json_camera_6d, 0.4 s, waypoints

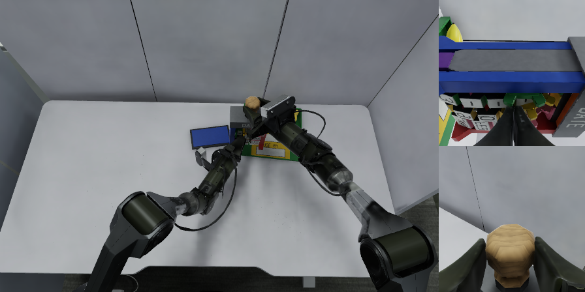R 89 -106 828, -57 -58 58, 81 -52 28, 38. L 64 -17 923, 53 -76 39, 1 -45 -89, 0. Camera 952, 2 -46 -89
{"right": {"position": [0.089, -0.106, 0.828], "rotation": [-0.141, -0.630, -0.763, 0.808, -0.519, 0.279], "gripper": 0.038}, "left": {"position": [0.064, -0.017, 0.923], "rotation": [-0.850, -0.473, 0.230, 0.010, -0.453, -0.892], "gripper": 0.000}}

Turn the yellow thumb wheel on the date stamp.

{"right": {"position": [0.088, -0.105, 0.829], "rotation": [-0.141, -0.632, -0.762, 0.806, -0.521, 0.283], "gripper": 0.000}, "left": {"position": [0.064, -0.012, 0.901], "rotation": [-0.855, -0.466, 0.227, 0.012, -0.454, -0.891], "gripper": 0.000}}
